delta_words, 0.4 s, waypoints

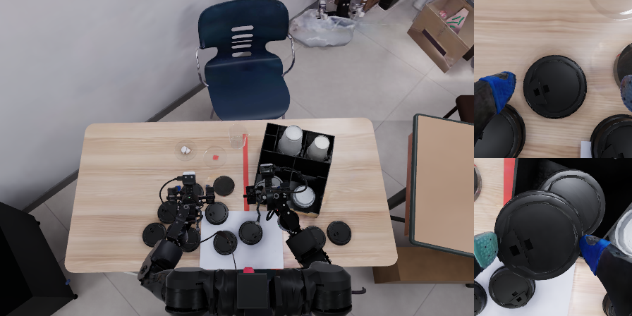R 100 1174 360, -5 92 39, 99 1 11, 75. L -161 1216 386, -4 74 67, 100 1 4, 93. Camera 1293, 0 92 38, 100 0 0

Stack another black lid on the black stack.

R right 28 down 6 away 28 tipaway 0 close 13 L left 10 down 35 near 3 cw 2 open 2
